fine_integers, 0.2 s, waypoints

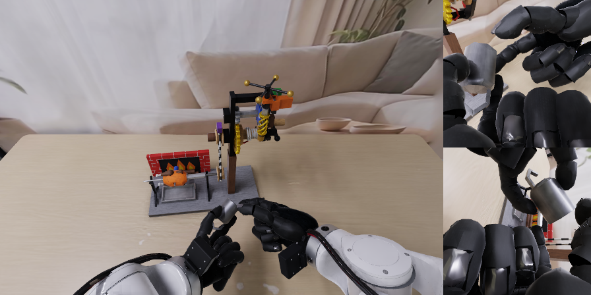R 400 -46 173, 33 92 18, -53 3 85, 44, tips -23 -122 204, -2 -181 209, -4 -123 119, -5 -129 104, 21 -117 97. L 398 -17 172, 96 -20 17, 2 -59 -80, 31, tips -17 135 204, 3 170 194, -4 127 108, 4 136 94, 15 128 80. Camera 161 -10 622, 70 1 -72, 0 -100 -1
39986,-4619,17338,-1573,16669,18197,4433,-2277,-12202,20383,-209,-18076,20910,-380,-12345,11949,-462,-12855,10384,2065,-11741,9661,39791,-1708,17212,-14448,9467,-19092,3060,-1740,13531,20438,285,17031,19363,-391,12726,10752,441,13588,9396,1485,12793,8017

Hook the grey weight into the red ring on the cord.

40553,-3592,17363,-1634,16393,18672,4667,-2188,-12275,20367,-202,-18067,20907,-382,-12346,11947,-478,-12872,10375,2054,-11748,9647,39781,-1705,17203,-14450,9468,-19090,0,-1781,13576,20428,280,17041,19369,-393,12726,10751,440,13589,9395,1483,12794,8016
